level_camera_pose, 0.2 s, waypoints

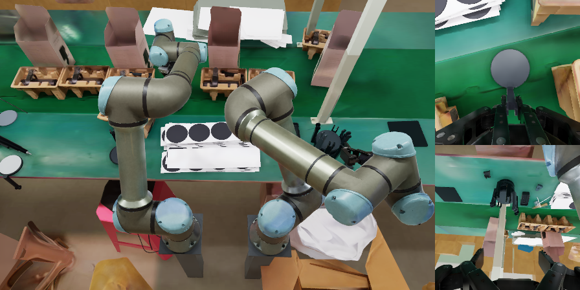R 424 786 489, 5 53 84, -100 5 3, 88. L -217 1096 1044, 2 100 -4, -96 3 27, 18. Camera 1197, -1 85 53, 100 1 0
R606697372505553584400505503088 L446774511502600496404503527018

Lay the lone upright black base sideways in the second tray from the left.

R610696370505554584400505502088 L450773509501600496416503555000
